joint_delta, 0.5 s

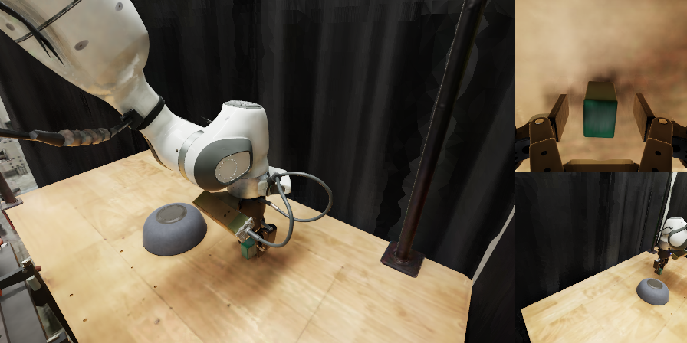R joints -34 43 19 -108 -25 148 -1, 601 -159 24, 0 0 -100, 1 -100 0, 63. Camera 296 -504 489, 61 63 -49, 71 -70 -2

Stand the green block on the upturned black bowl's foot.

R499496501495501498499499
